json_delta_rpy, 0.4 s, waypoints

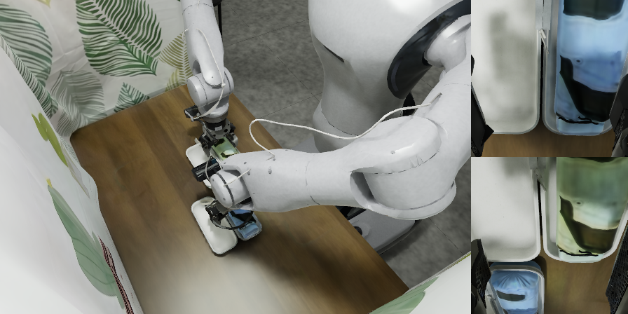R 341 -128 77, 0 6 -100, -100 -4 0, 81. L 418 61 74, 1 -26 -97, -100 -4 1, 81. Camera 587 410 873, -28 -50 -82, -87 50 -1

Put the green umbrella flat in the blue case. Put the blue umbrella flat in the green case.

{"right": {"position": {"x": -42.3, "y": -4.3, "z": 2.1}, "rotation": {"roll": 1.3, "pitch": 0.1, "yaw": 0.2}}, "left": {"position": {"x": -40.8, "y": -0.9, "z": 4.7}, "rotation": {"roll": -2.0, "pitch": -0.1, "yaw": 0.1}, "grip": 0.68}}
